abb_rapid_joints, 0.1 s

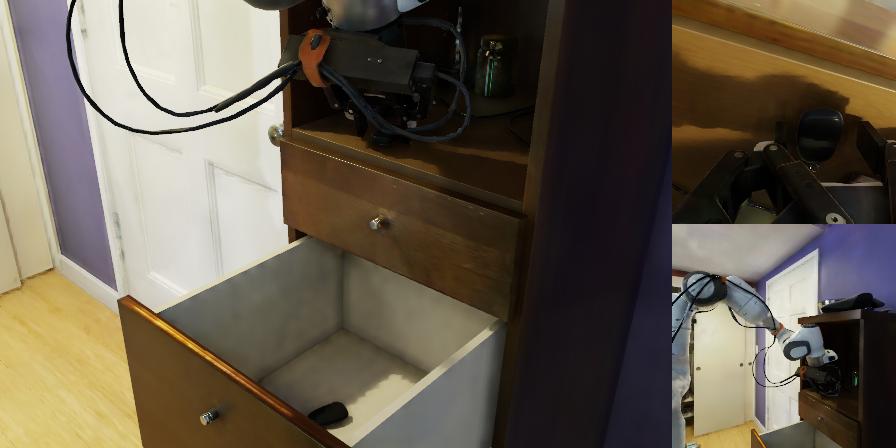R joints -10 4 7 -127 21 152 -42, 626 -14 237, 38 16 -91, -39 92 0, 54. Camera 28 -562 512, 61 65 -45, 73 -69 0
MoveAbsJ [-9.6,4.2,6.7,-127.0,21.3,151.6,-41.5], vmax, fine, tool0;
g_MoveTo 54.1;

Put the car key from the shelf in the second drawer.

g_MoveTo 50.4;
